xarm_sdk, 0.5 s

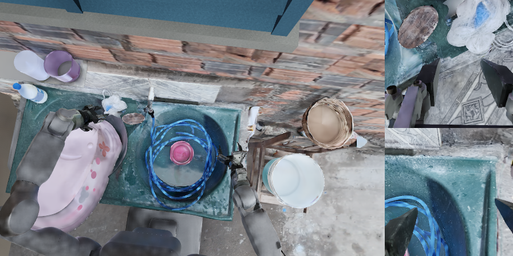R 535 -324 135, 77 22 -60, 28 -96 1, 88. L 622 309 168, 38 -21 -90, 60 80 6, 46. Camera 418 -153 1349, 14 1 -99, 12 -99 0
right.set_servo_cartesian([535.0, -323.8, 134.6, 179.3, -53.4, 17.0])
right.set_gripper_position(850)
left.set_servo_cartesian([621.7, 308.6, 168.1, 176.1, 25.4, 141.7])
left.set_gripper_position(441)

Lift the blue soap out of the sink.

left.set_servo_cartesian([638.7, 348.2, 115.1, 179.3, 24.9, 145.0])
left.set_gripper_position(443)
